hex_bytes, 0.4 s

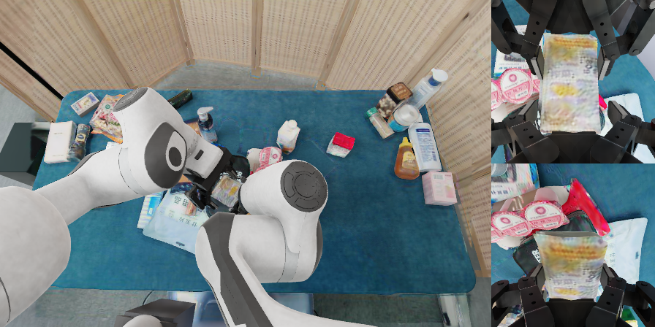R -20 647 158, -28 94 18, -52 0 -85, 63. L -64 654 181, 41 88 -24, -52 1 -86, 85. Camera 840, -1 93 36, 100 1 0

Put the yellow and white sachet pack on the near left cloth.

8058027FE800800800B697FE7F77FD7EF80D7FD855
